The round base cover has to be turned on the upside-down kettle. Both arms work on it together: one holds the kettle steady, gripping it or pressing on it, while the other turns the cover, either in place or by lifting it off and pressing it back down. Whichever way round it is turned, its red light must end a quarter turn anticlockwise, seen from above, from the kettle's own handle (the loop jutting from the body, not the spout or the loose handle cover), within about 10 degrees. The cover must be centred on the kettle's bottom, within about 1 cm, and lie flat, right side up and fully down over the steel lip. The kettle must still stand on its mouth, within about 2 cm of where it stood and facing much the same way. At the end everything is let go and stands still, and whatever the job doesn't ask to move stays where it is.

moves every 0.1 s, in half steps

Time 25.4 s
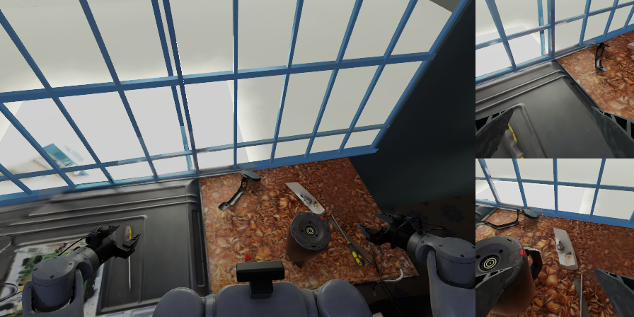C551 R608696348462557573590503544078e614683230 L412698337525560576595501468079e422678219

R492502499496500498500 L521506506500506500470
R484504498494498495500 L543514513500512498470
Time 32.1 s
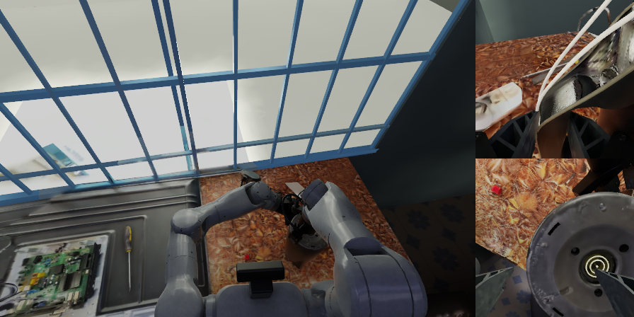C551 R558720342500600500578500562078e555613277 L575754377586550488486500401024e457706343

R498506498
R500506500
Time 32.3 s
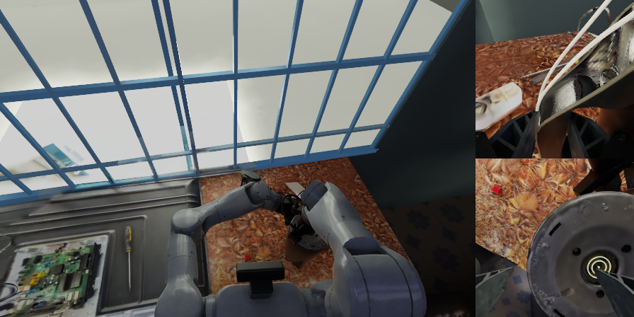C551 R558720342500600500578500562078e555613277 L575754377586550488486500401024e457706343

R500506500
R500504498
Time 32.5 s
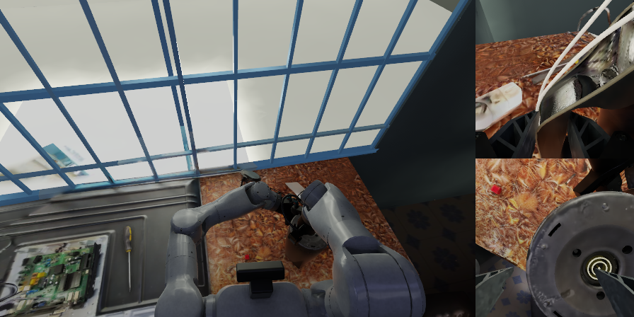C551 R558721342500600500578500562078e555613277 L575754377586550488486500401024e457706343

R500504498
hold
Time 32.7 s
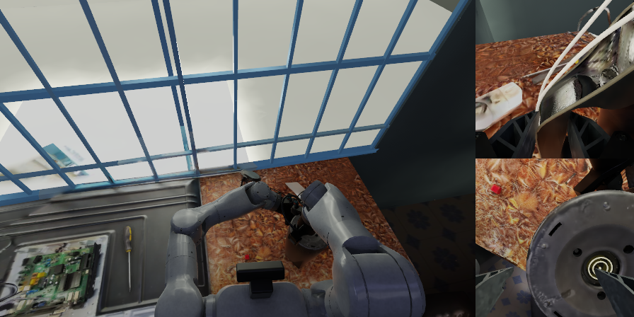C551 R558721342500600500578500562078e555613277 L575754377586550488486500401024e457706343

R500504500
R500504500
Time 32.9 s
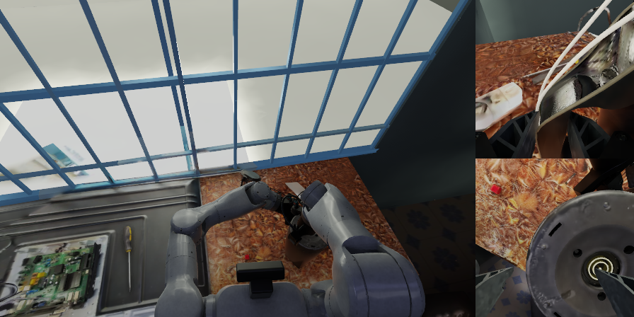C551 R558721342500600500578500562078e555613278 L575754377586550488486500401024e457706343

hold
R500504500
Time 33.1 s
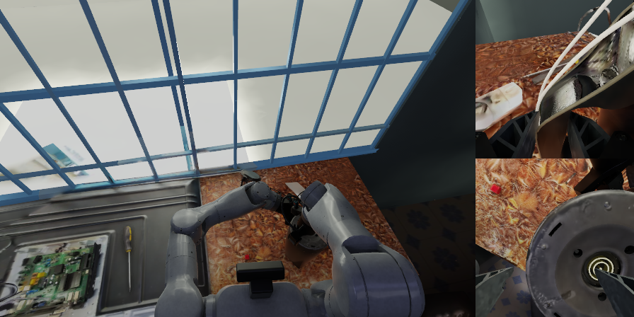C551 R558722342500600500578500562078e555613278 L575754377586550488486500401024e457706343

R500504500
hold
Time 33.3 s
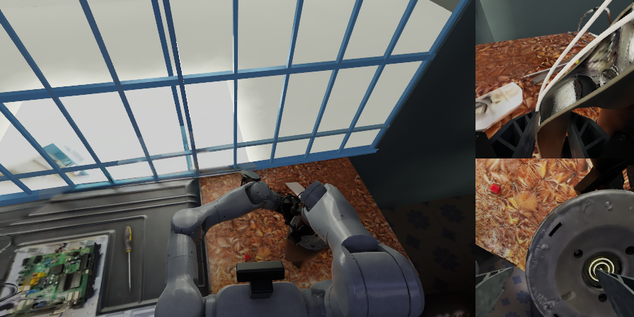C551 R558722342500600500578500562078e555613278 L575754377586550488486500401024e457706343

R500504500
R500504500
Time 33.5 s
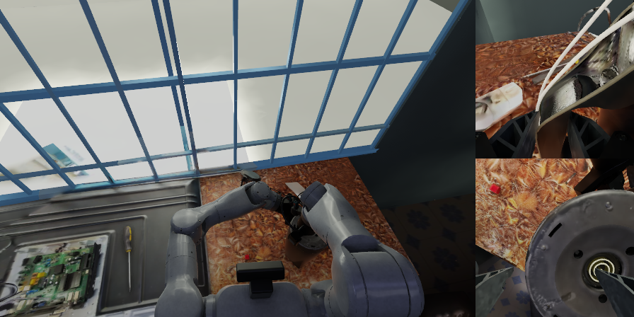C551 R558722342500600500578500562078e555613278 L575754377586550488486500401024e457706343

hold
R500504500
